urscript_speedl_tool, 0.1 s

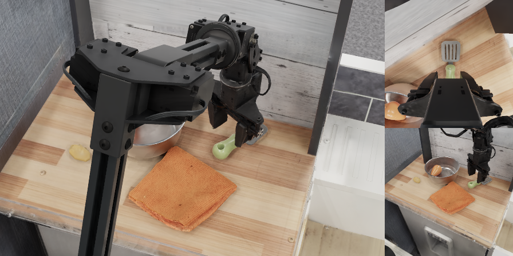R 51 643 556, 1 100 0, 67 0 -74, 37. Camera 684, 0 76 65, 100 0 0

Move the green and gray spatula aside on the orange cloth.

speedl(in_tool([-0.004, 0.003, 0.036, 0.00, -0.03, 0.00]), a=5)
rq_move(78)
